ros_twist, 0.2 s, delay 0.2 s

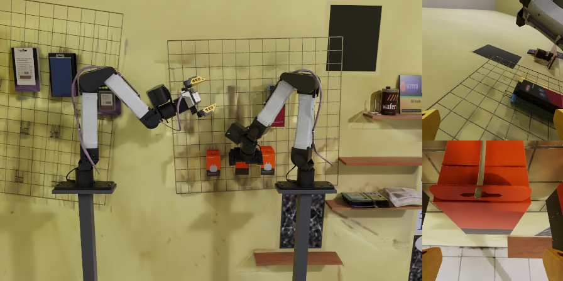R 232 -204 222, 76 0 -65, 2 -100 2, 82. L 112 -43 530, 11 -91 40, -22 -42 -88, 93. Camera -1370 -4 667, 98 -4 -21, -3 -100 1

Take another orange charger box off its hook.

right_twist: {linear: {x: 0.037, y: 0.005, z: 0.000}, angular: {x: 0.00, y: 0.00, z: 0.01}}
right_gripper: {position: 0.082}
left_twist: {linear: {x: 0.000, y: 0.000, z: 0.000}, angular: {x: 0.00, y: 0.00, z: 0.00}}
left_gripper: {position: 0.094}
